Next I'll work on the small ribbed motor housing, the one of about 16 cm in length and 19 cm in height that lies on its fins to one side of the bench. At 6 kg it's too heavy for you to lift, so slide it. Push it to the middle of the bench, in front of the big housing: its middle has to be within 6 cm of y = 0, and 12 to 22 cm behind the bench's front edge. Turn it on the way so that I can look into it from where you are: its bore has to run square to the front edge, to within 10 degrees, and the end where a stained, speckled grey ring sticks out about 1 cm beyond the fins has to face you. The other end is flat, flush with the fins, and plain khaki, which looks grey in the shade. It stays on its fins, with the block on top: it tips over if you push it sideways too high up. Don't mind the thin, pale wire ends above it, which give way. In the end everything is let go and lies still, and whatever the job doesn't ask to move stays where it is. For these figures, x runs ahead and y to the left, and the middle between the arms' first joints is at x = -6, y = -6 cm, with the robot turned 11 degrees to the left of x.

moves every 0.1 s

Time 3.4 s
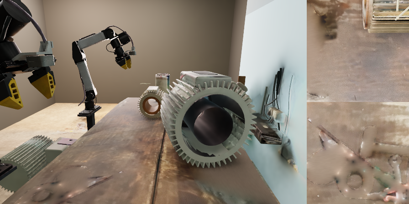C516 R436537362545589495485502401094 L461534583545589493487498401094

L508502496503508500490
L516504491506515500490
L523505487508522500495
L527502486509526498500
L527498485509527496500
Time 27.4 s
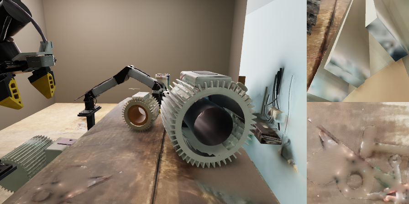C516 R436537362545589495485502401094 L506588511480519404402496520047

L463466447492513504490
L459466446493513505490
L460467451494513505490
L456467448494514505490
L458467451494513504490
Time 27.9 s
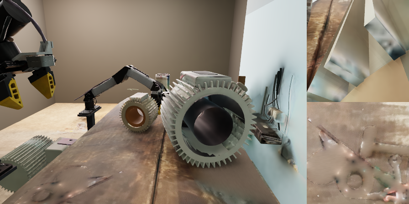C516 R436537362545589495485502401094 L504588506477518404403497523047

L455467449494513504490
L456467452494513505490
L453468450495514505490
L455468453495514504490
L452468450496514504490
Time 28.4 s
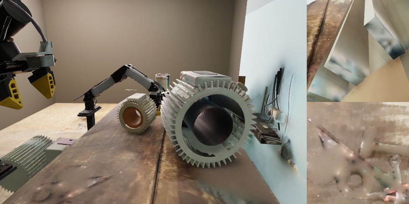C516 R436537362545589495485502401094 L502588502475518405403497525047

L454468453495513503490
L450468451496513504490
L452469454496513504490
L449469451497514503490
L451469455497514503490
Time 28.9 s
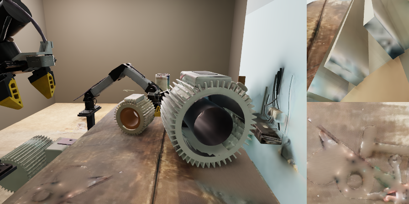C516 R436537362545589495485502401094 L499588497474517405403497526047

L449470453497513502490
L452470456497513502490
L449471454498513502490
L452470457498513502490
L449471454498512501490
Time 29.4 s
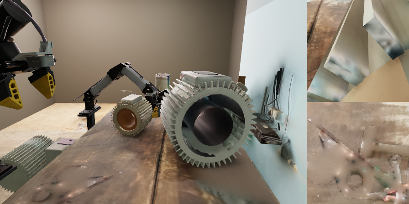C516 R436537362545589495485502401094 L496588493473517405404497527047

L452471457498512501490
L450472455499511501490
L448472451499510499490
L451472455499510500490
L450472453500510499490
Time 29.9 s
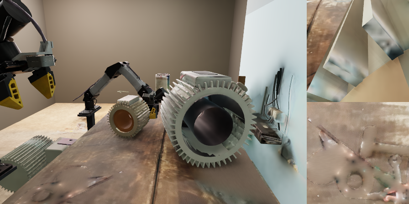C516 R436537362545589495485502401094 L492588488473518405404497527047

L450473451500509498490
L450472450500508498490
L454472454500508498490
L454472453500507497490
L455472452500506496490
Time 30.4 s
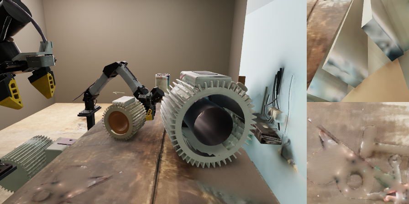C516 R436537362545589495485502401094 L488588482473518405404497527047

L455471450500505496490
L455470448500504495490
L456469446500504494490
L457468445500503494490
L458467446499503494490
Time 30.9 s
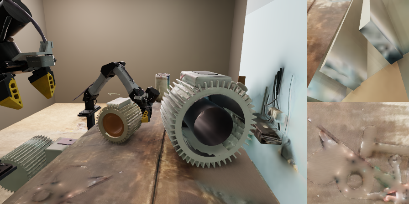C516 R436537362545589495485502401094 L484588475474520405403498526048

L460466447498502494490
L462465448497502494490
L463464449497502494490
L464463449496502493490
L465462449496502493490
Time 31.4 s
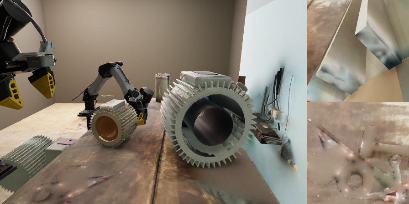C516 R436537362545589495485502401094 L478588465477522405403499523048

L466461448495502493490
L478467460496500494490
L488472471497499496490
L495475479498498496490
L499477483499497496490
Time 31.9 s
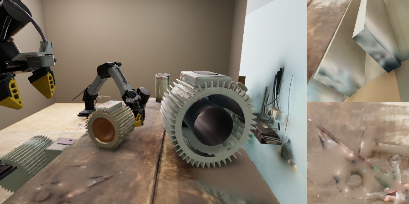C516 R436537362545589495485502401094 L476588461478523405402499522048

L502480485499496497490
L504481488499496497490
L506483489500495498490
L507485491500495498490
L509486492501494498490
L511488494501494498490
L513489496501493498490
L513489496501493499490
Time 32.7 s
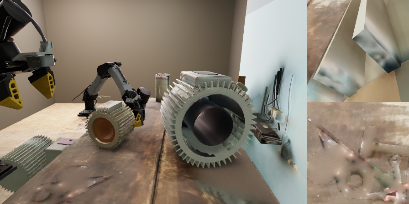C516 R436537362545589495485502401094 L476588461478523405403499522048

L513489496501493499490
L513489496501493499490
L513489496501493499490
L513490496501493499490
L513489496501493499490
L513490496501493499490
L513490496501493499490
L513490496501493499490
L513489496501493499490
L513490496501493499490
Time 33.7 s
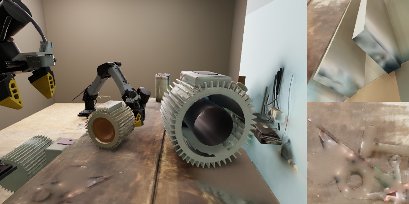C516 R436537362545589495485502401094 L476588461478524405403499522048

L513489496501493499490
L513489496501493499490
L513489496501493499490
L516492499501492499490
L519494501502491500490
L520496503502490500490
L521497504503490500490
L522499504503490500490
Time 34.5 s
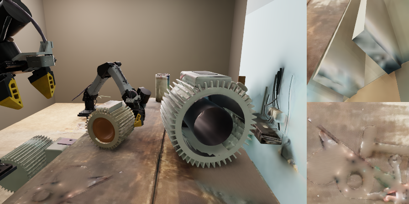C516 R436537362545589495485502401094 L476588461478524405403499523048

L524500506504489501490
L525502508504488501490
L526502508504488501490
L526502508504488501490
L526502508504488501490
L526502508504488501490
L525502508504488501490
L526502508504488501490
L525502508504488501490
L525502508504488501490
L525502508504488501490
L525502508504488501490
L525502508504488501490
L525502508504488501490
L525502508504488501490
L525502508504488501490
L500500500500500500490
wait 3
L507498504502498500490
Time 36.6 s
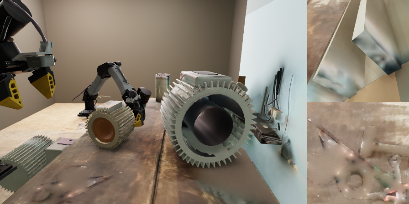C516 R436537362545589495485502401094 L476588461478524406403499523048

L513496508503497500490
L519491512501496499490
L524487515500494498490
L529484518499492498490
L534481522498491498490
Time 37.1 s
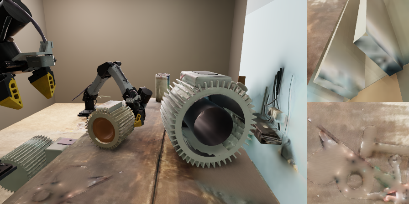C516 R436537362545589495485502401094 L476589461476526406403499524048

L534482527498485497490
L535483531499480497490
L532484536499474497490
L529485538500472497490
L527485537500471497490
